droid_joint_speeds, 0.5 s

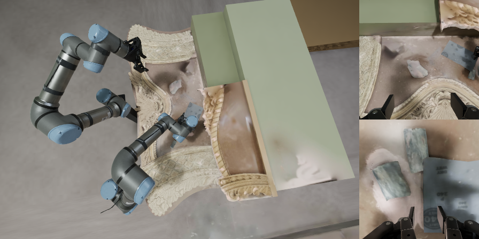R joints -49 -127 -86 -57 90 -106, 603 18 18, 0 0 -100, 55 83 0, 40. L joints -44 -53 -110 -85 70 41, 377 396 416, 49 1 -87, 2 -100 0, 87. Camera 496 -124 1191, 3 19 -98, 99 -16 1

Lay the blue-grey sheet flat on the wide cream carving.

[0.01, -0.01, -0.01, 0.02, 0.00, 0.01, 0.54, 0.00, 0.00, 0.00, 0.00, 0.00, 0.00, 0.01]
